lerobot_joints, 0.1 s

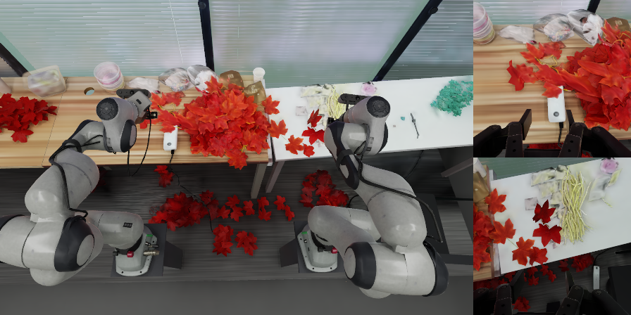R joints -8 -44 1 -157 -1 134 2, 407 -478 347, 36 -8 -93, -16 -99 3, 60. L joints -3 -30 -7 -156 -5 155 -6, 481 341 324, 49 -7 -87, -4 -100 5, 51. Camera -175 -14 1323, 41 -3 -91, -2 -100 2
{"right_j1.pos": -8.4, "right_j2.pos": -43.7, "right_j3.pos": 0.8, "right_j4.pos": -157.0, "right_j5.pos": -1.4, "right_j6.pos": 134.0, "right_j7.pos": 1.9, "right_grip.pos": 68, "left_j1.pos": -3.2, "left_j2.pos": -30.2, "left_j3.pos": -7.5, "left_j4.pos": -155.8, "left_j5.pos": -4.5, "left_j6.pos": 154.7, "left_j7.pos": -5.7, "left_grip.pos": 58}

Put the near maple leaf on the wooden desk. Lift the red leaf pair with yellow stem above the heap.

{"right_j1.pos": -10.3, "right_j2.pos": -37.9, "right_j3.pos": 3.6, "right_j4.pos": -153.4, "right_j5.pos": -2.4, "right_j6.pos": 134.7, "right_j7.pos": 6.0, "right_grip.pos": 68, "left_j1.pos": -4.3, "left_j2.pos": -23.3, "left_j3.pos": -10.5, "left_j4.pos": -152.3, "left_j5.pos": -5.8, "left_j6.pos": 159.4, "left_j7.pos": -9.4, "left_grip.pos": 59}
